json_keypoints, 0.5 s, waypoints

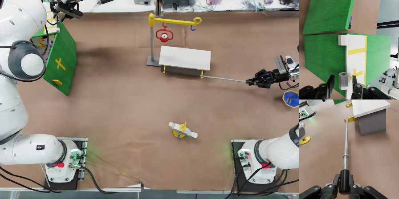R 387 -535 88, -4 83 -55, 94 -15 -30, 19. L 702 544 279, -11 70 -70, -13 69 71, 34. Camera -38 26 1051, 32 2 -95, 0 -100 -2
{"right": {"points": [391.8, -635.1, 154.4, 368.3, -532.1, 94.3, 405.2, -537.9, 82.7]}, "left": {"points": [714.8, 459.7, 363.7, 698.6, 562.8, 298.7, 705.4, 525.4, 260.1]}}

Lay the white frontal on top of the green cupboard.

{"right": {"points": [391.8, -635.2, 154.4, 377.4, -533.6, 91.4, 396.3, -536.5, 85.5]}, "left": {"points": [719.6, 418.8, 407.2, 703.2, 521.8, 342.0, 710.0, 484.5, 303.6]}}
